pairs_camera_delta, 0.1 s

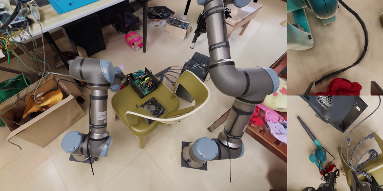R 335 -389 909, -29 54 79, 14 84 -52, 30. L -130 -66 1416, 29 41 87, 34 80 -49, 87. Camera 1225, 1 -52 -85

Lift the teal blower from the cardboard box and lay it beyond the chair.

R: position x=+0 y=+0 z=+0 grip=+1 | L: position x=+0 y=+0 z=+0 rotation rx=-0.1 ry=+0.0 rz=+0.0 grip=-39
